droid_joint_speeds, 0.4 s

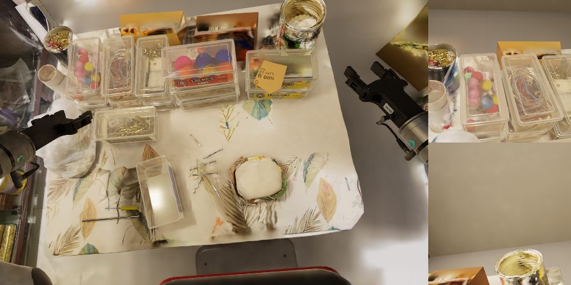R joints -16 127 -66 -113 -112 -56 139, 412 -280 204, 92 25 -31, 17 -95 -26, 58. L joints -18 -108 51 119 138 106 -171, 399 309 208, 64 -17 -75, -18 -98 7, 59. Camera 156 -19 715, 28 8 -96, -9 -99 -11

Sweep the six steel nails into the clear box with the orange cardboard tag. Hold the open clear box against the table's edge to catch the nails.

[-0.28, 0.06, -0.57, -0.25, -0.41, 0.23, 0.99, 0.28, -0.41, 0.26, 0.39, -0.21, 0.09, 0.54, -0.74, 0.22]
